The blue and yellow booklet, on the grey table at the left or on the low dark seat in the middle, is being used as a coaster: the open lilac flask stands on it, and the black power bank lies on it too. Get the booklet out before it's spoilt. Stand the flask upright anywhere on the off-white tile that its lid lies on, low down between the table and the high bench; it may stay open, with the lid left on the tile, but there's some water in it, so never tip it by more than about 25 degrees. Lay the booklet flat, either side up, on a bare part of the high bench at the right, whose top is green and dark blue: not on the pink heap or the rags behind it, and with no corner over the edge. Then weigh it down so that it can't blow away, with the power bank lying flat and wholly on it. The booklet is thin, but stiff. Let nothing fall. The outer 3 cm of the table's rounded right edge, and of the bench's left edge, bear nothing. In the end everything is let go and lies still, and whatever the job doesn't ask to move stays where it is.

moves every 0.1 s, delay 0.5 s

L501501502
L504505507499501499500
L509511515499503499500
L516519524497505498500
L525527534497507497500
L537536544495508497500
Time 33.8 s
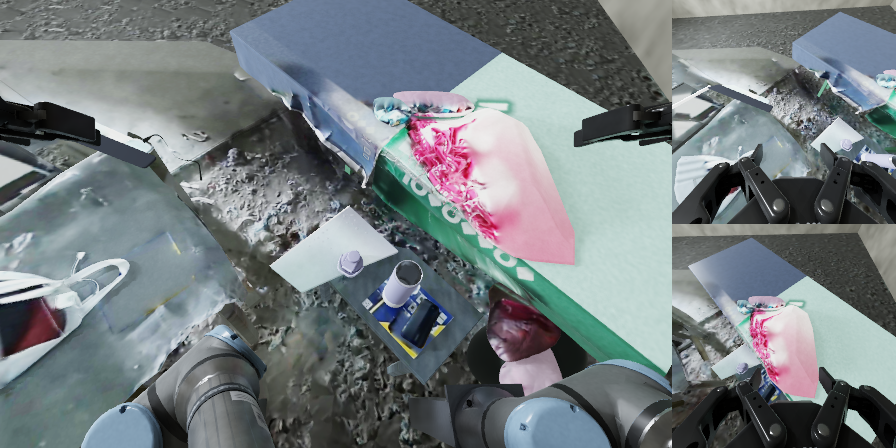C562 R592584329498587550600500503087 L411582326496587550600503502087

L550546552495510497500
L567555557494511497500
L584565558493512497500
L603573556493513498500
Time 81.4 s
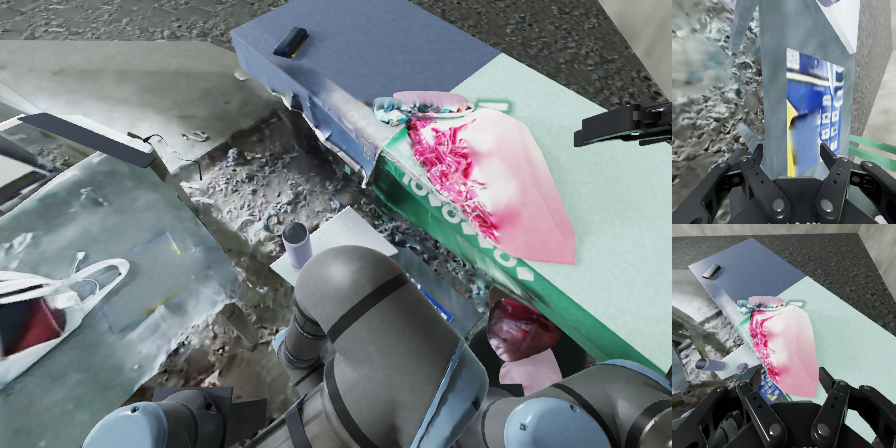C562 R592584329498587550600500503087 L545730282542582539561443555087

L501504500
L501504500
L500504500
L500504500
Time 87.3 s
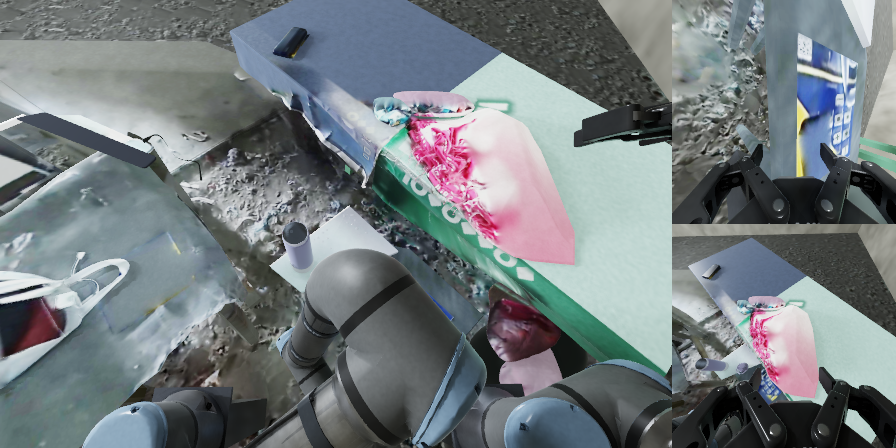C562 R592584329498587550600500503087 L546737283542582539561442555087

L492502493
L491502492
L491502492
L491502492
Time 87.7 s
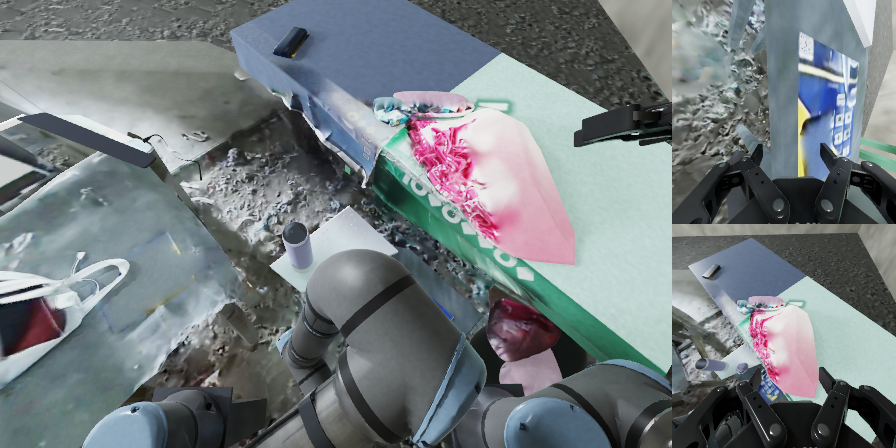C562 R592584329498587550600500503087 L546737282543582539561442555087

L491502492
L491502492
L491502491
L491503491
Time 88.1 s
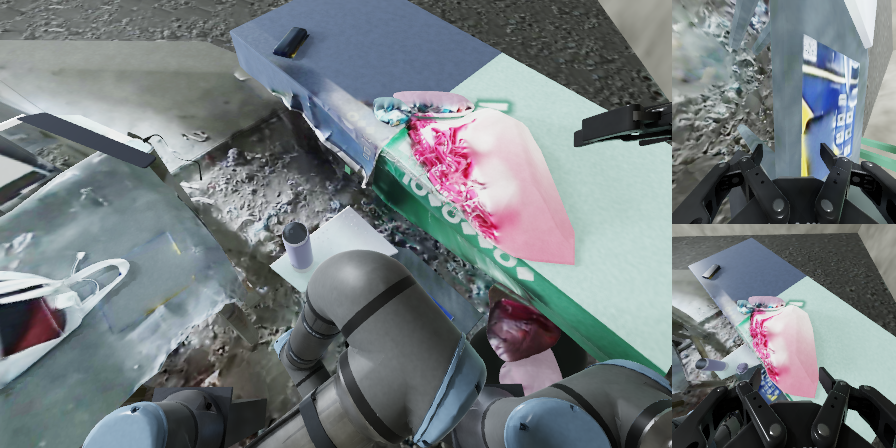C562 R592584329498587550600500503087 L545737281543582539561442555087

L491503491
L491503491
L490502492
L490502492
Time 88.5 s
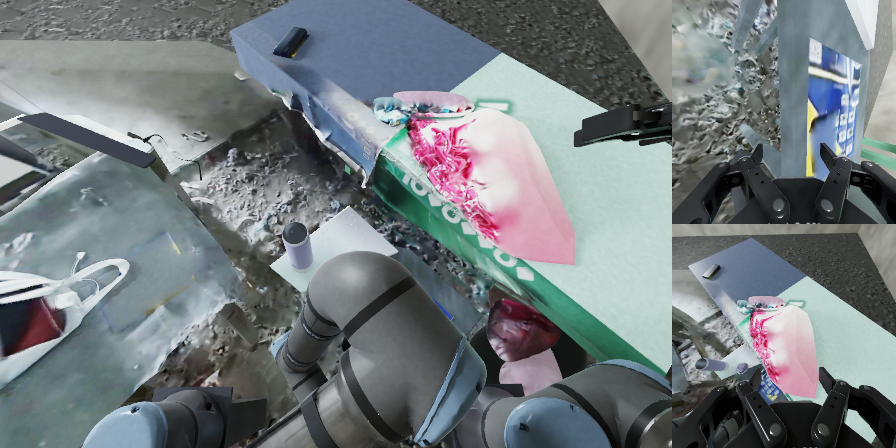C562 R592584329498587550600500503087 L543737280543582539561442555087

L490502492
L491502492
L491502491
L491502491
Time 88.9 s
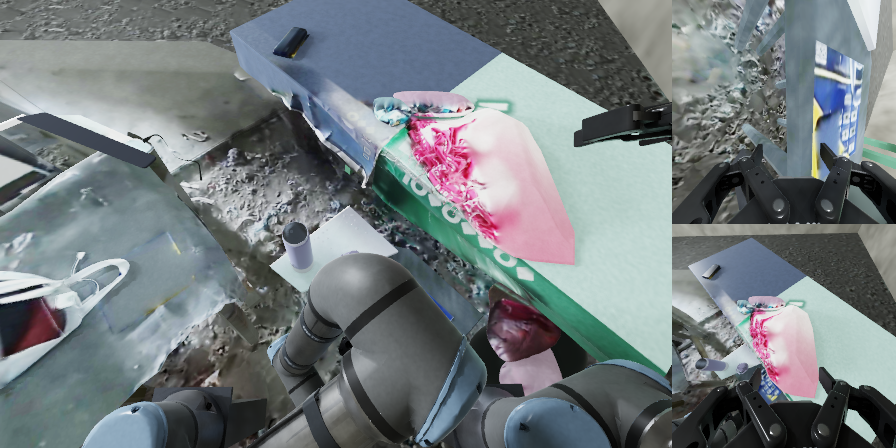C562 R592584329498587550600500503087 L541738278543582539561442555087

L491502491
L491502491
L491502492
L494493495503500497500
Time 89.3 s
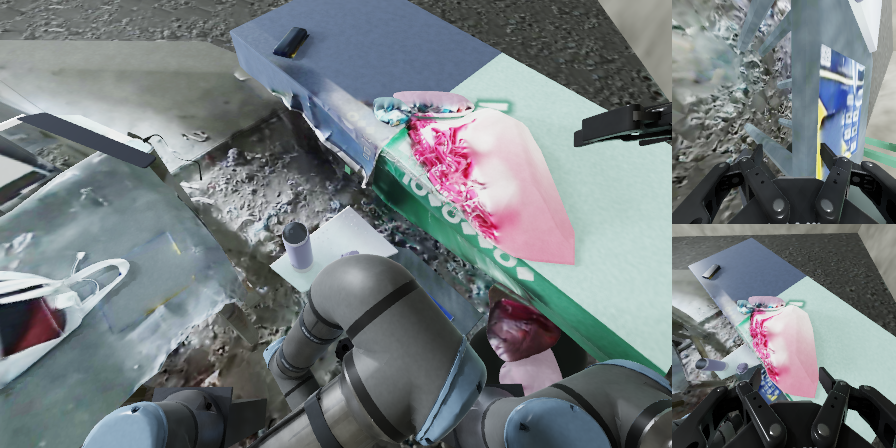C562 R592584329498587550600500503087 L539738276543582539561442555087

L498484499506500494500
L502480503511500488500
L506478506515500484500
L508479508518501481500
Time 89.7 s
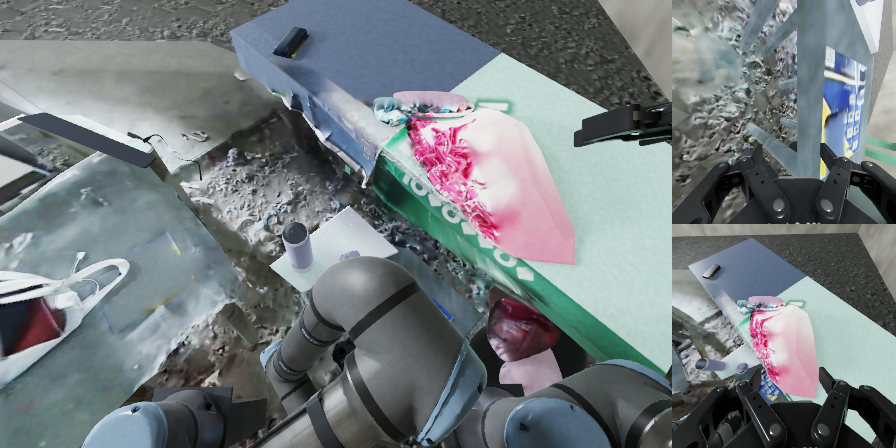C562 R592584329498587550600500503087 L537738274543582539561442555087

L510479509520501479500
L508485507516500484500
L505490504511500489500
L502496502507500494500
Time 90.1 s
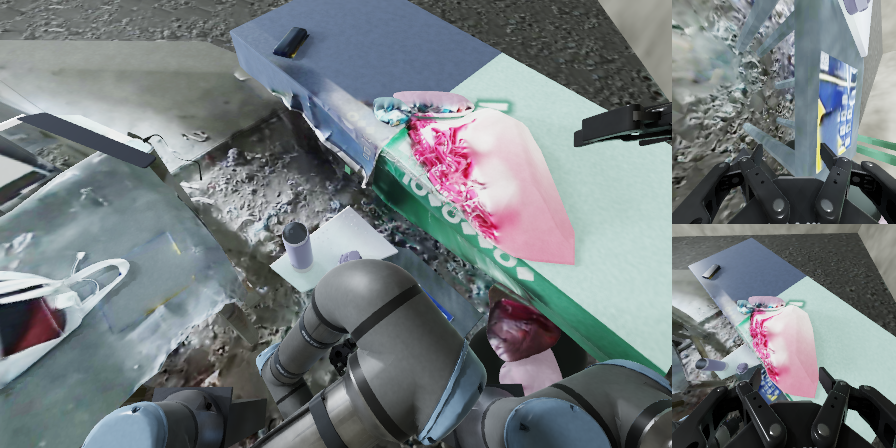C562 R592584329498587550600500503087 L536734274547577543557437552087

L500499501503500497500
hold
hold
hold
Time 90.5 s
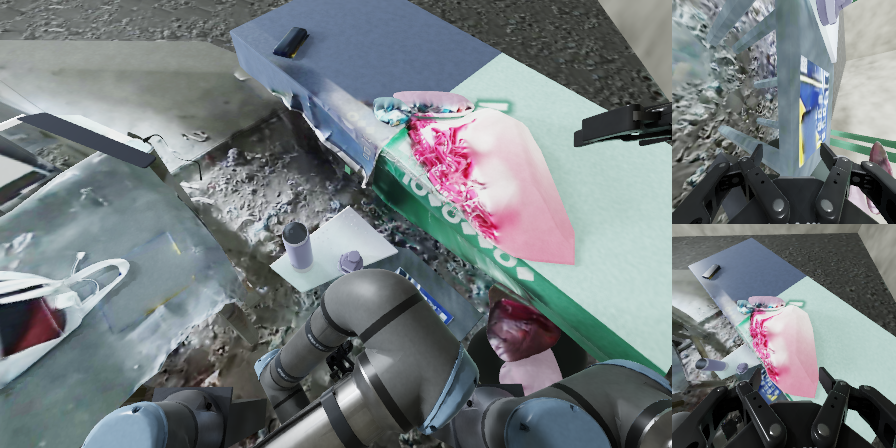C562 R592584329498587550600500503087 L539729276558562552546422542087

hold
hold
hold
hold
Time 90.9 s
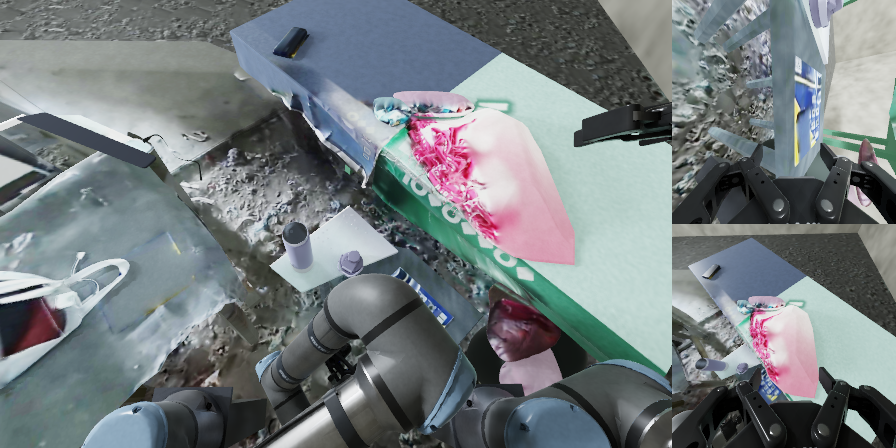C562 R592584329498587550600500503087 L539728276561557555543418538087

hold
L502502502498500503500
L504503504495500505500
L507505506492500509500
L509507508489500511500
L509507508489500511500
L509507508489500511500
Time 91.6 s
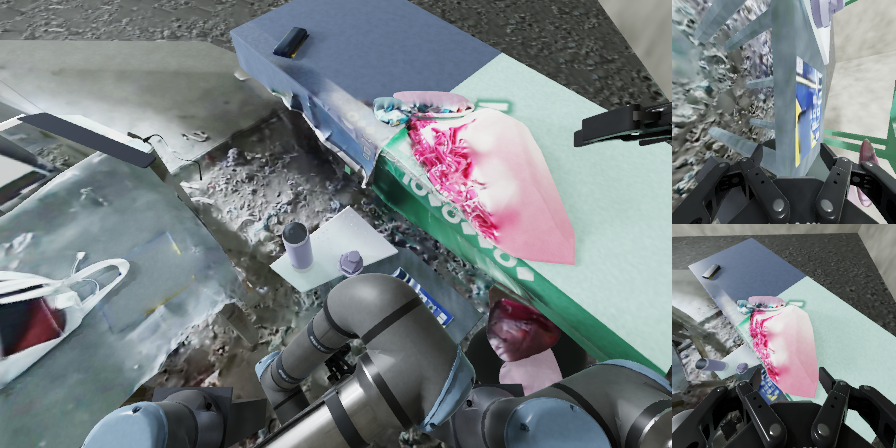C562 R592584329498587550600500503087 L539729276561557555543418538087

L508507508489500511500
L508506508489500511500
L507505507491500509500
L506504506492500509500
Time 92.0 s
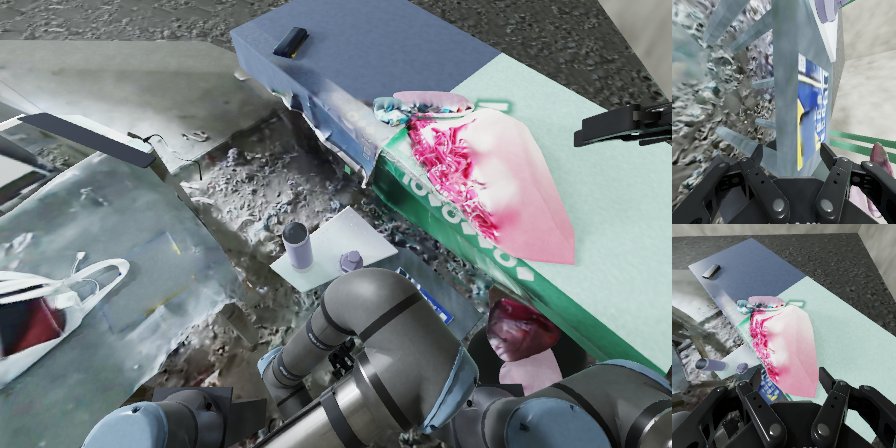C562 R592584329498587550600500503087 L540730277557564551548424543087

L506504506493500508500
L507504506493500508500
L507504506493500507500
L506503506494500506500
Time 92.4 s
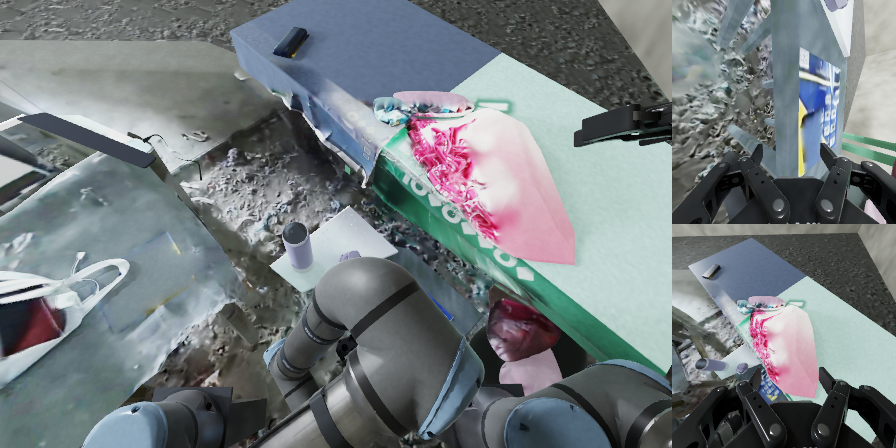C562 R592584329498587550600500503087 L543733279550574545555433550087

L505502505495500505500
L504502504497500503500
L504502503
L503503503
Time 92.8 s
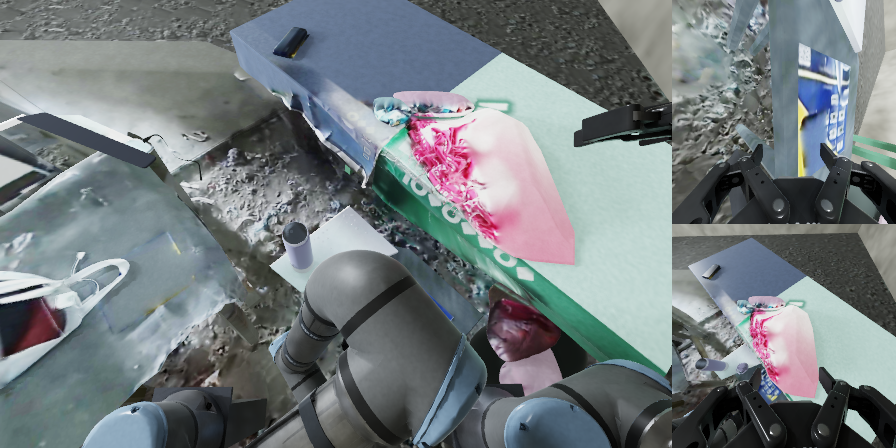C562 R592584329498587550600500503087 L544734281544580540560441554087

L503503502
L503502502
L502503502
L501504501
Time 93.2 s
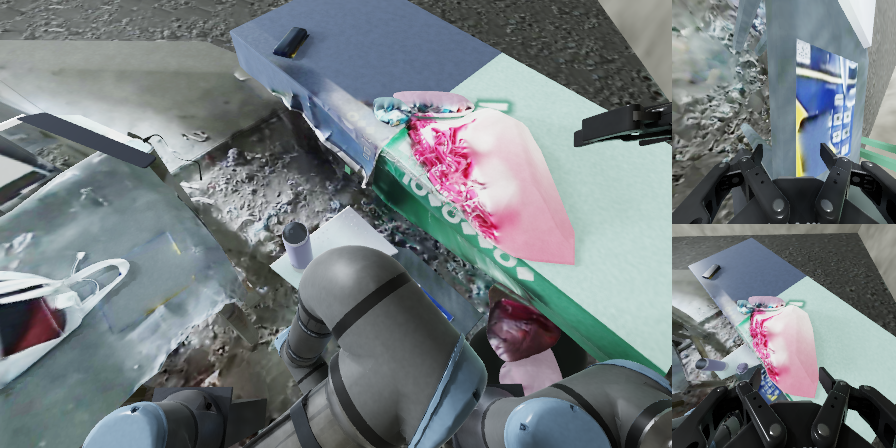C562 R592584329498587550600500503087 L545735282540584536563446556087

L501504501
L501504501
L501504501
L501504501
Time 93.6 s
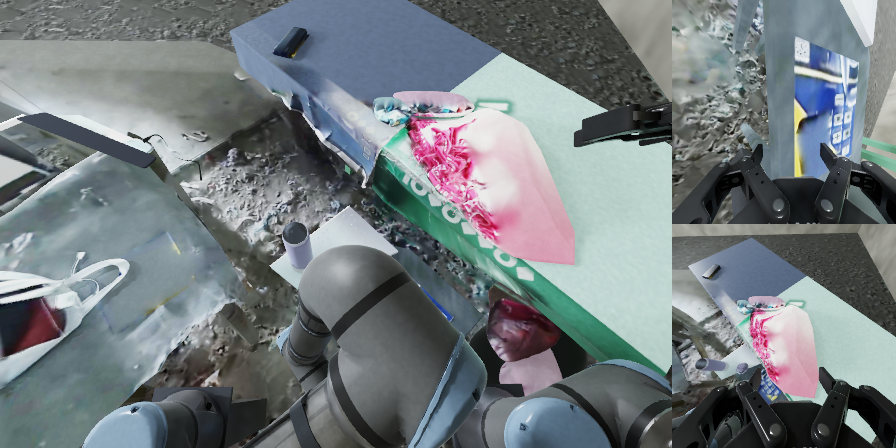C562 R592584329498587550600500503087 L546736282540584536563446556087

L501504501
L501503500
L501503500
L501503500
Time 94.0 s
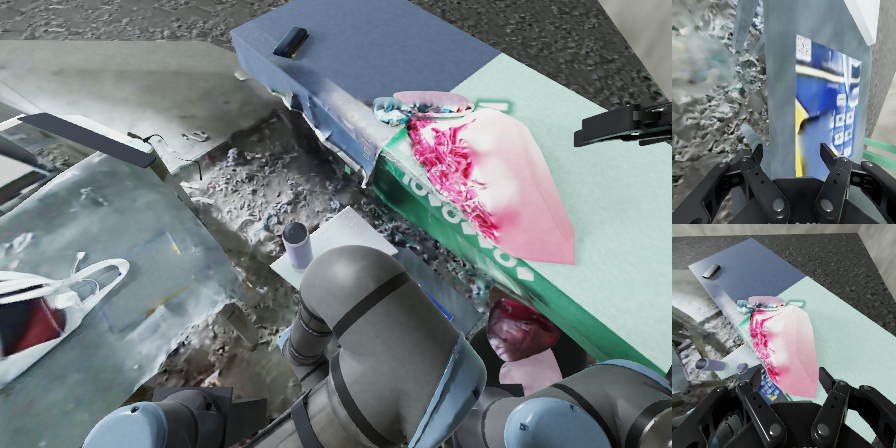C562 R592584329498587550600500503087 L546737282540585536563447556087

L501502500
L500502500
L500502499
hold
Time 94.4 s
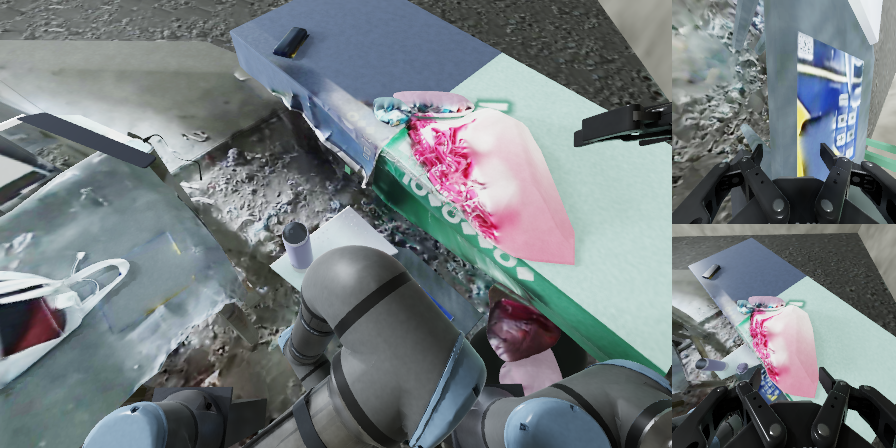C562 R592584329498587550600500503087 L546738283540585536563447556087

hold
hold
hold
hold
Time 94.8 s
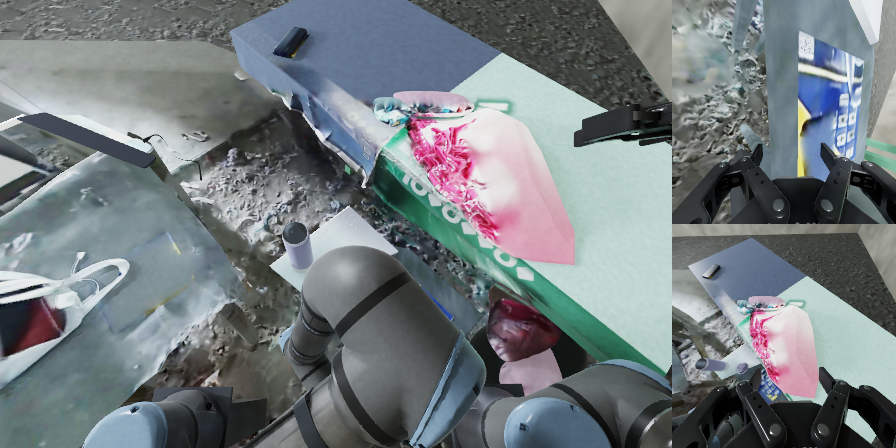C562 R592584329498587550600500503087 L546738283540584536563446556087

L499501499
L498501498
L497501497
L496501495
L494502494
L492502492
L491502491
L491502490
L490502490
L490502490
L490502490
L490502490
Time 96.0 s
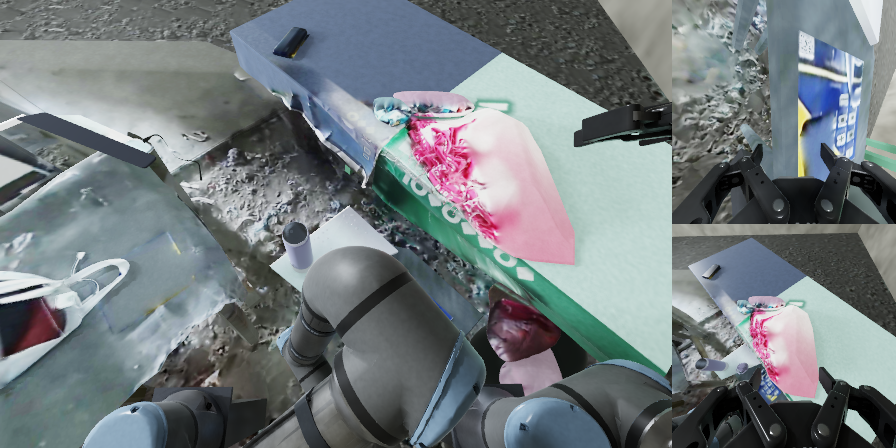C562 R592584329498587550600500503087 L545738282540584536562446556087

L490502490
L490502489
L490502489
L490502489
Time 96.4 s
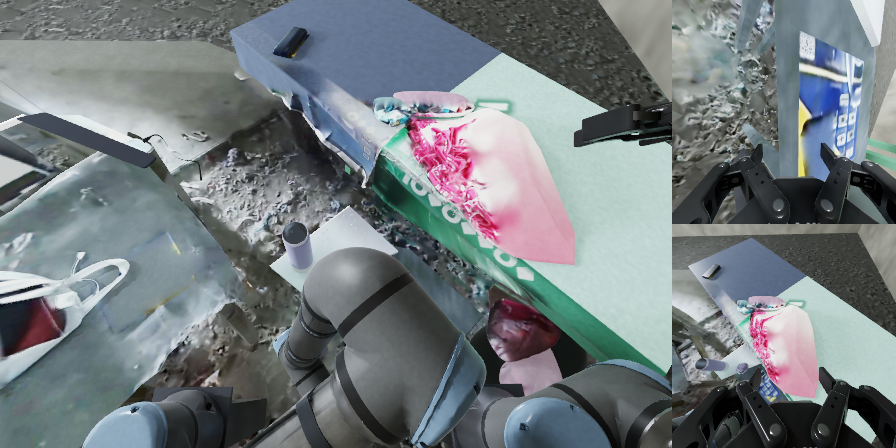C562 R592584329498587550600500503087 L543738280540584536562446556087

L490502490
L490502490
L490502490
L490502490
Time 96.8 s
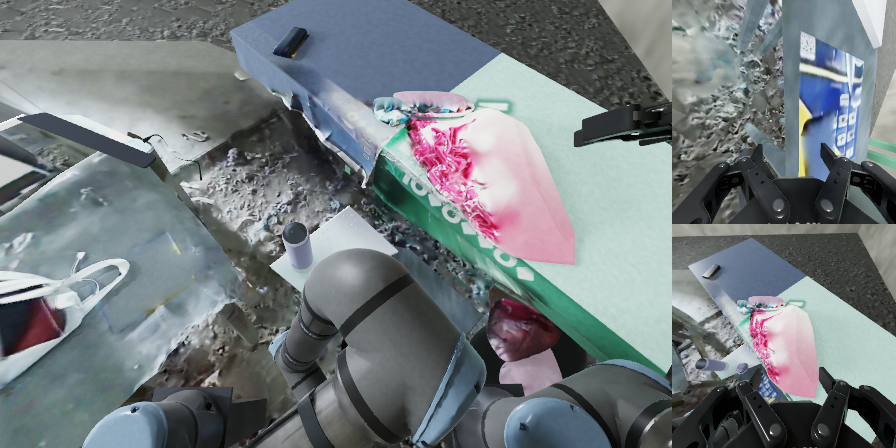C562 R592584329498587550600500503087 L541738278540584536562446556087

L490502490
L490502489
L490502489
L490502489
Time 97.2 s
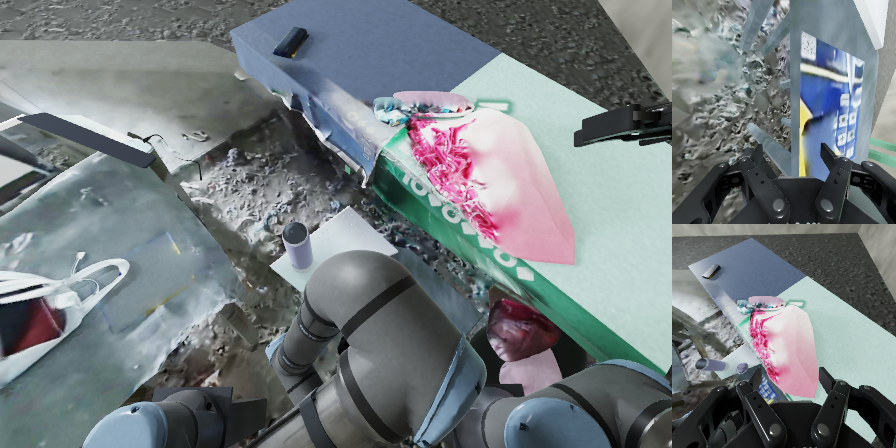C562 R592584329498587550600500503087 L539738277540584536562446556087

L494494493501500499500
L497486496504500496500
L501483500508500492500
L505480504513500487500
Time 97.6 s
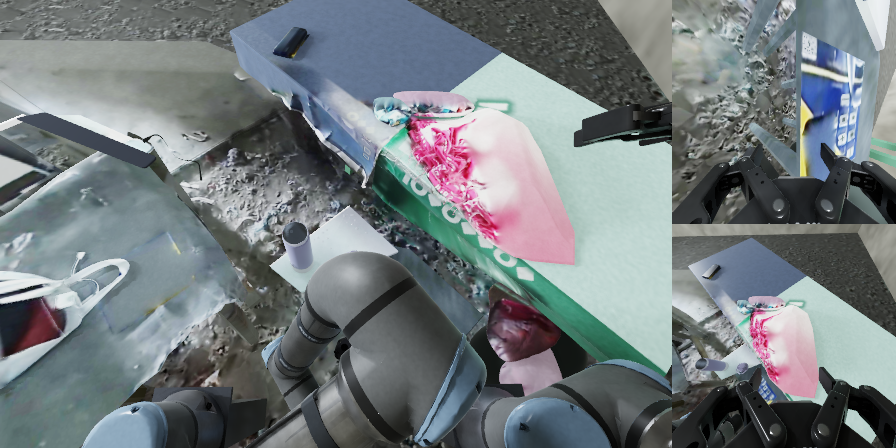C562 R592584329498587550600500503087 L537738275540584536562446556087

L507481506516500484500
L508483507517500482500
L509483508518500481500
L508484508519500481500
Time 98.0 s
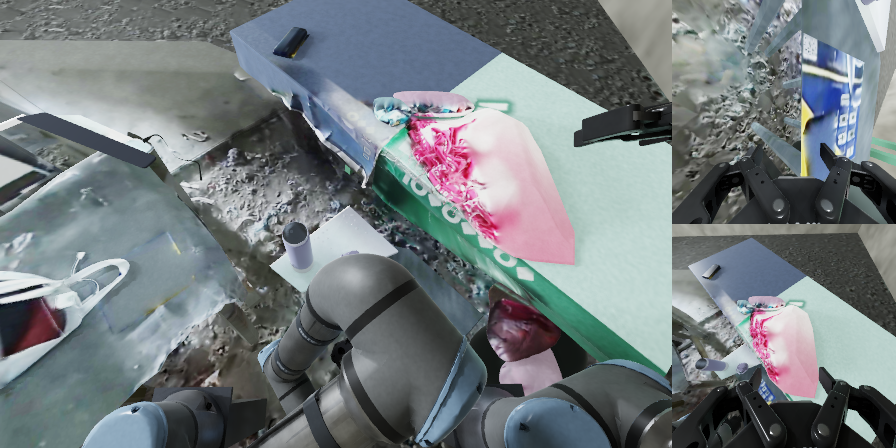C562 R592584329498587550600500503087 L536737273541583537562445556087

L506488505514500485500
L504491503510500490500
L502495501506500494500
L501497500503500497500
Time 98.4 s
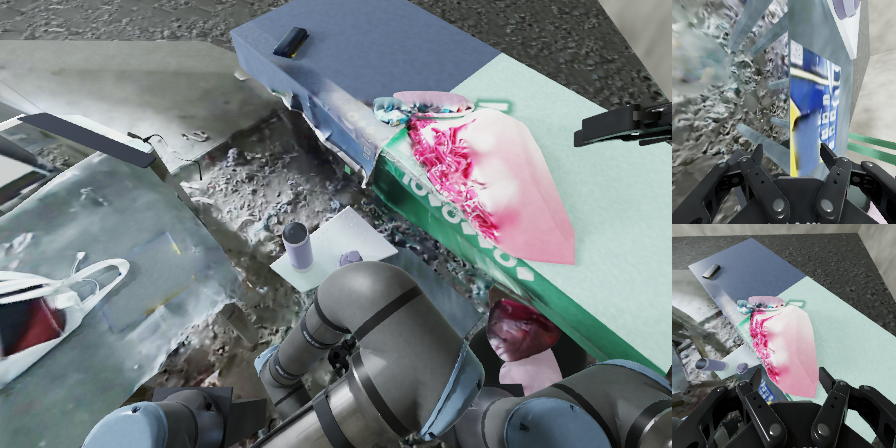C562 R592584329498587550600500503087 L537733275551573546554431549087

hold
hold
hold
hold
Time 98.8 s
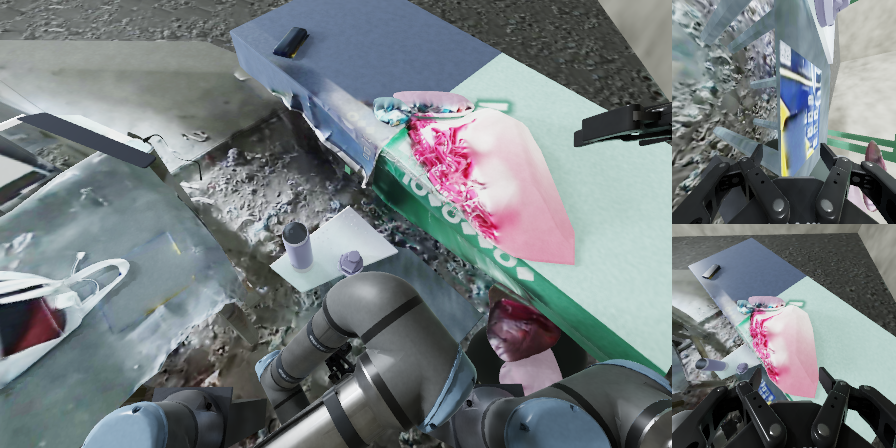C562 R592584329498587550600500503087 L539730276560560554544420540087

hold
hold
L500500500500500500460
L500500500500500500460
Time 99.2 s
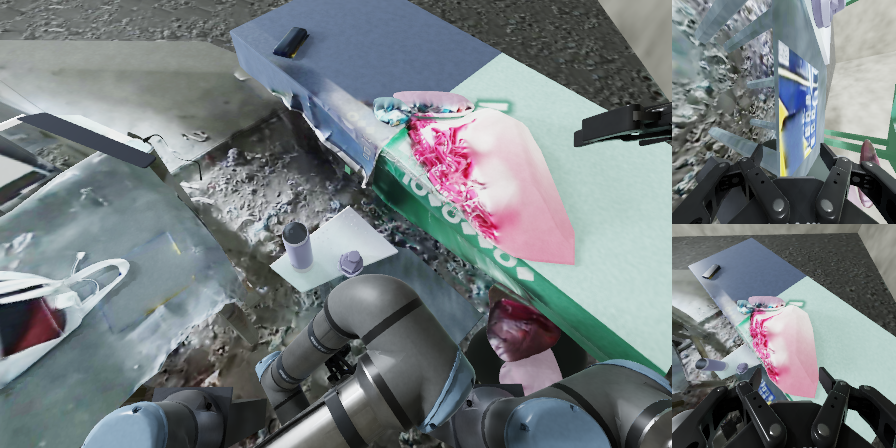C562 R592584329498587550600500503087 L539729276561557555543418538087

L500500500500500500460
hold
L500500500500500500460
L500500500500500500460
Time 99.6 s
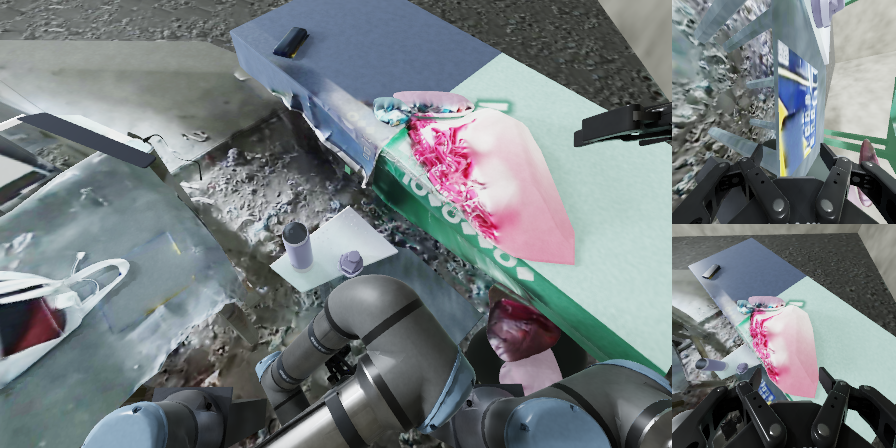C562 R592584329498587550600500503087 L539729276561557555542418538087

L500500500500500500460
L500499500500500500460
L500499500500500500460
L500499500500500500470
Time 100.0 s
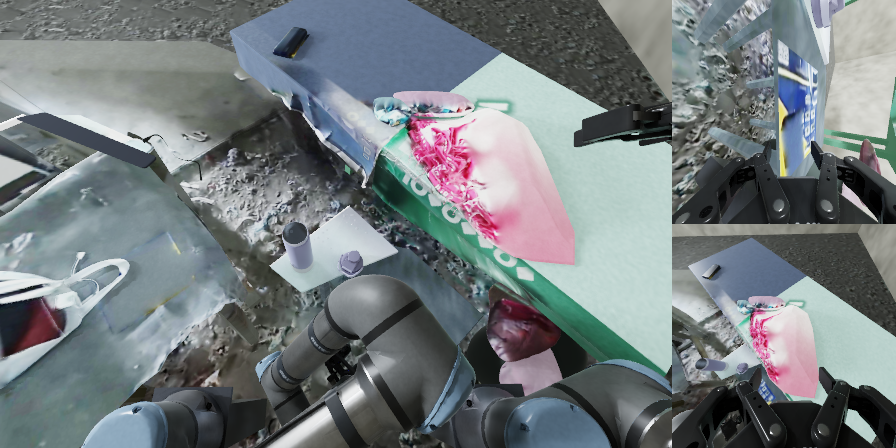C562 R592584329498587550600500503087 L539729276561557555542418538057

L500500500500500500483
L500500500500500500486
L500500500500500500486
L500488500500500500486
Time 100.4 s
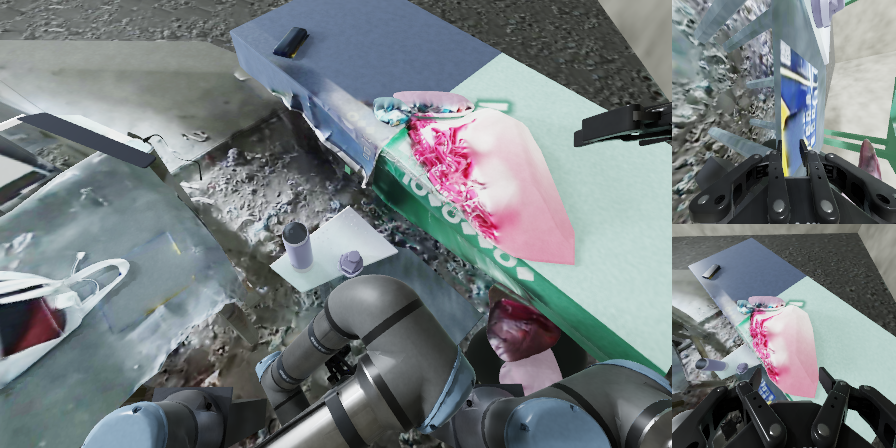C562 R592584329498587550600500503087 L539729276561557555542418538023

L500476500
L500453500
L500433501
L495420507500500500488
L490412513500500500490
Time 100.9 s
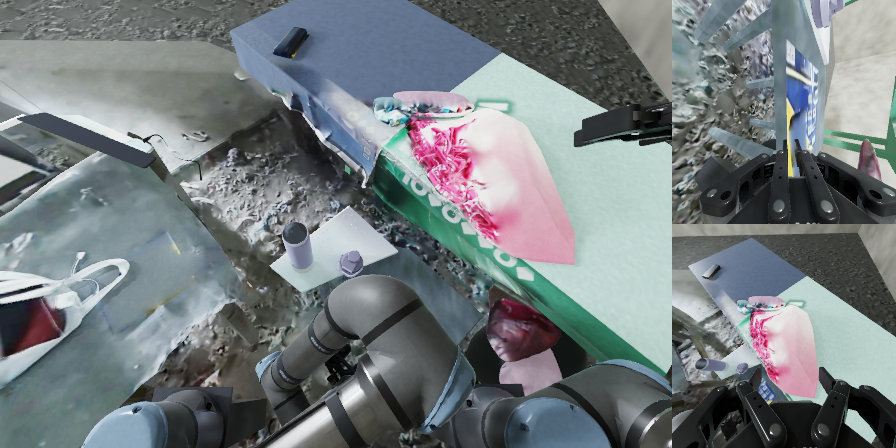C562 R592584329498587550600500503087 L539729276561557555542418538014

L489432513500500500492
L481437524
L474440534
L466440545
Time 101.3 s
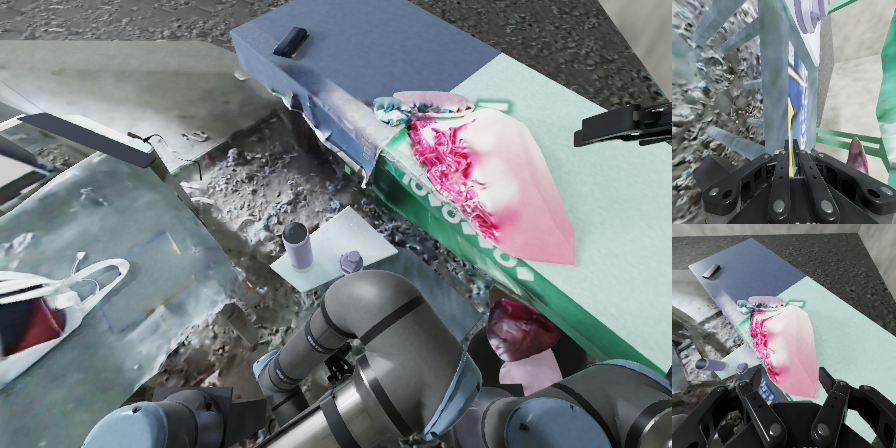C562 R592584329498587550600500503087 L539719276561557555542418538008

L460439554501499499500
L467453543
L465453545
L463453548
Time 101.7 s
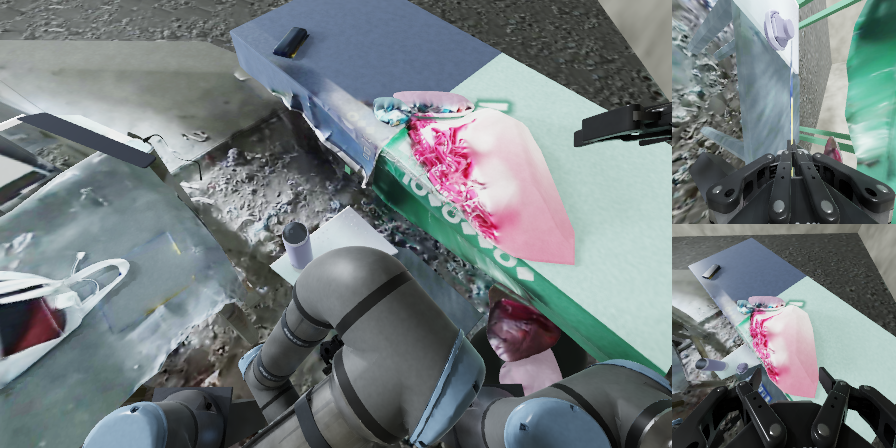C562 R592584329498587550600500503087 L537701280561557555543418538002

L460448553
L456444558501499499497
L465456545
L464454546
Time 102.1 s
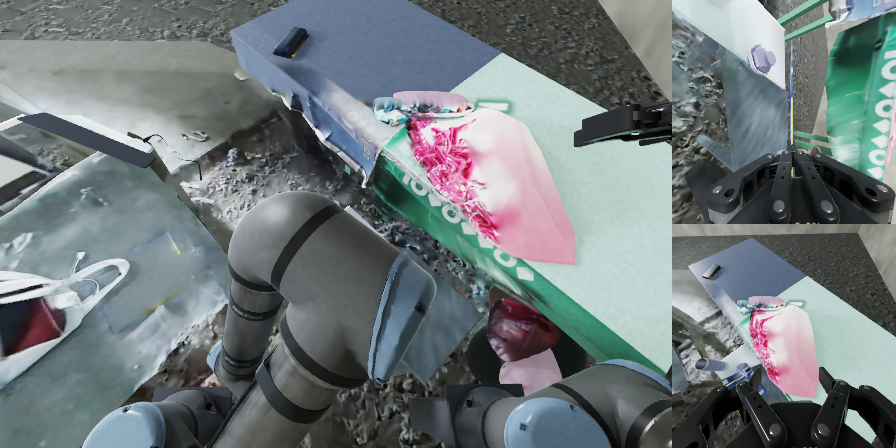C562 R592584329498587550600500503087 L529687291561557555542418538002

L463453548
L459448553
L456443558501499499497
L465455546
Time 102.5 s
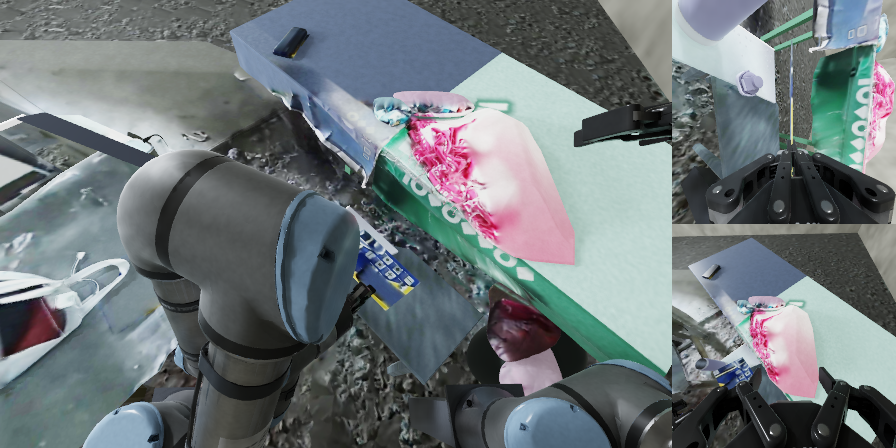C562 R592584329498587550600500503087 L520676304561556556542417538002

L464453547
L463451549
L459447554501499499497
L456442559
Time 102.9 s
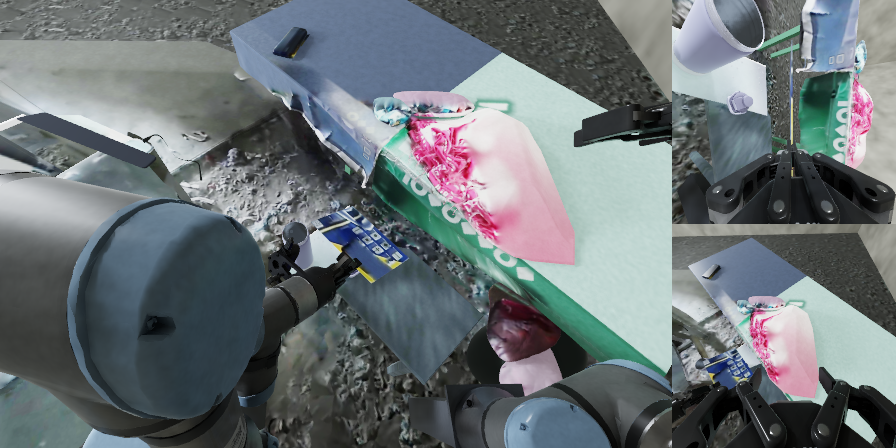C562 R592584329498587550600500503087 L512665316561556556541417538002

L465454546
L464452547
L463451549502499499497
L459446554
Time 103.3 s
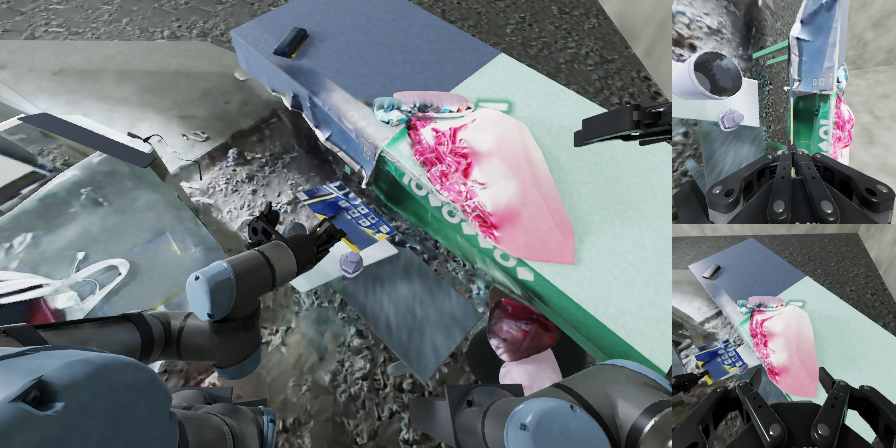C562 R592584329498587550600500503087 L503653328561555557540417538002

L456442559
L465454546
L464452547
L463451549
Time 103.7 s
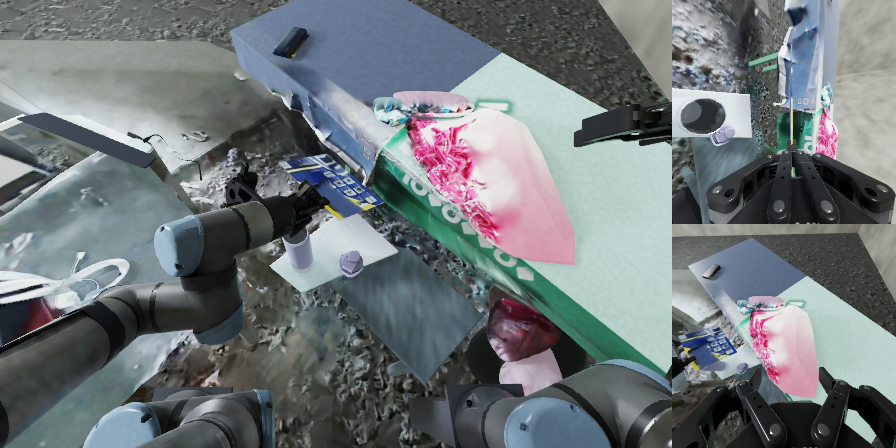C562 R592584329498587550600500503087 L495642341561555558539416538002

L459446554501499499497
L456442559
L465455546
L464454548
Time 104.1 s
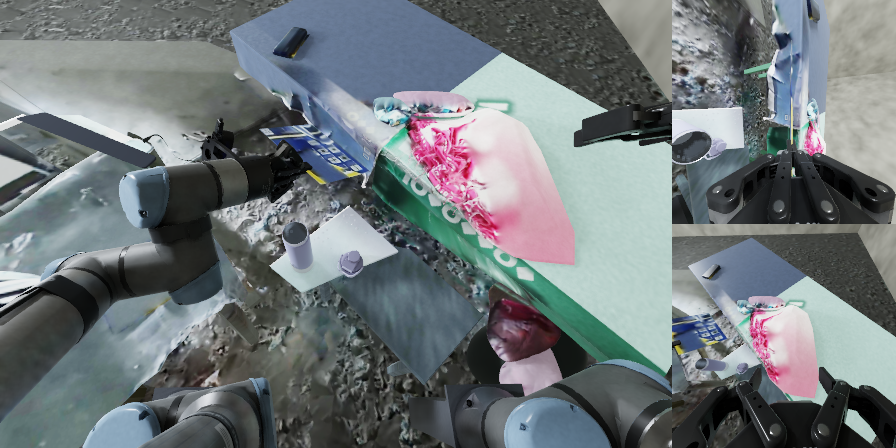C562 R592584329498587550600500503087 L486629354561554558539416537002

L463452549
L470462540
L478473529
L487484517
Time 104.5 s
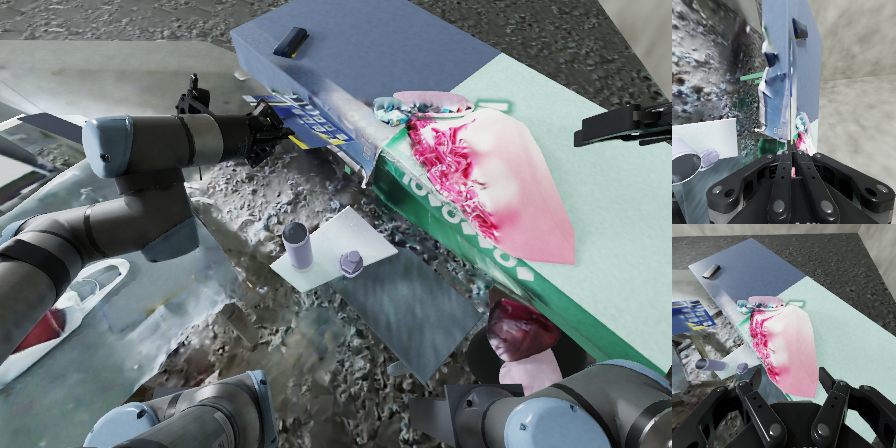C562 R592584329498587550600500503087 L477617366561553559538415537002

L493492509
L496496505
L498498503
L498499502
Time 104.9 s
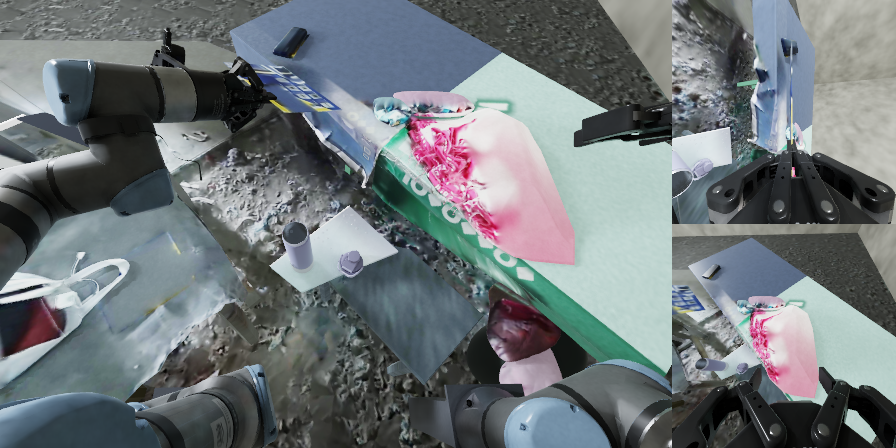C562 R592584329498587550600500503087 L469607378561553559538415537002

hold
hold
hold
hold
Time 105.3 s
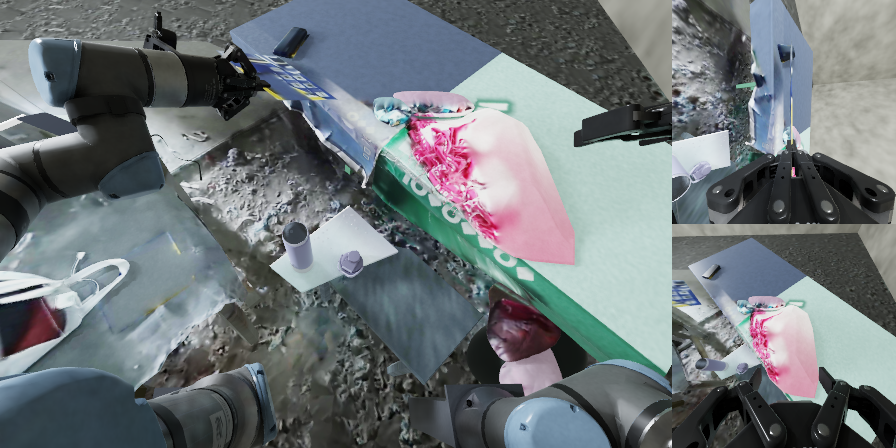C562 R592584329498587550600500503087 L467604381561553559538415537002

hold
L502500504
L505501518
L510502540
L519505565
L530512589
L543521607
L557532618501499500497
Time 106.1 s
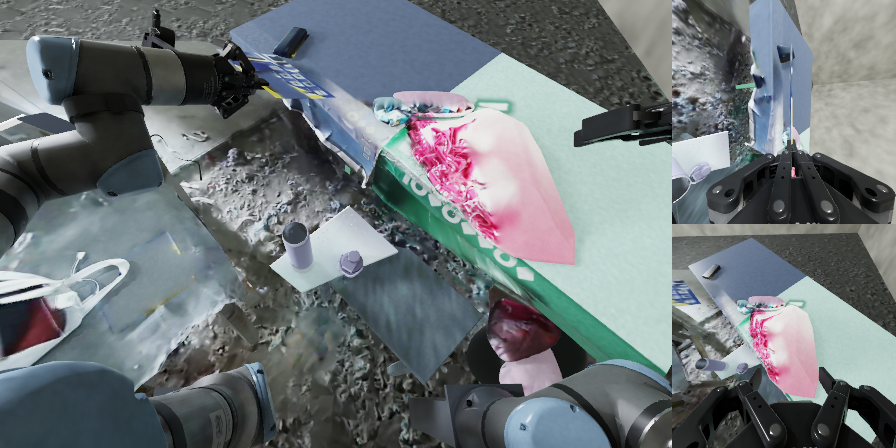C562 R592584329498587550600500503087 L467604381561553560537415537002

L549529593
L559537591
L566543585501499499497
L572548581502499498497
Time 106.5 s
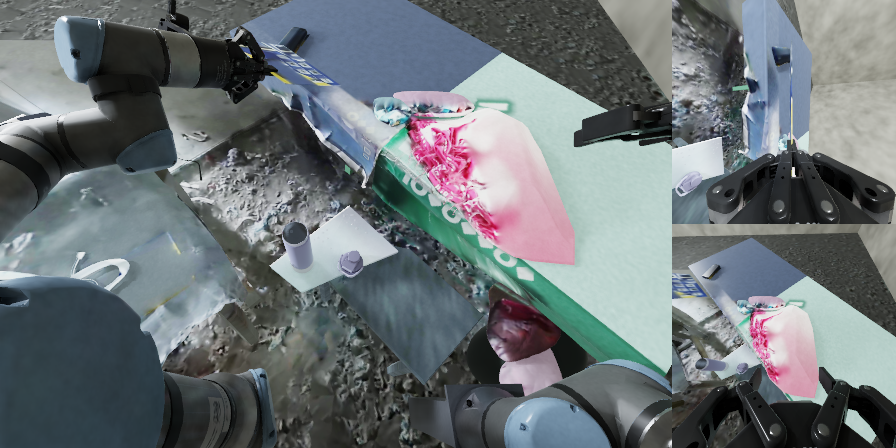C562 R592584329498587550600500503087 L471605395561553559537415537002

L571548572502499498497
L559540554
L541528535
L525517520
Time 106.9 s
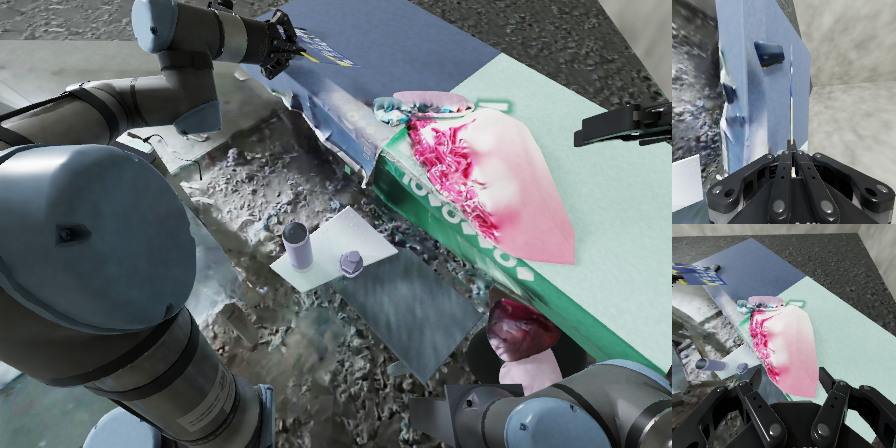C562 R592584329498587550600500503087 L484612419560552560537415537002

L514509510
L507505505
L503502502
hold
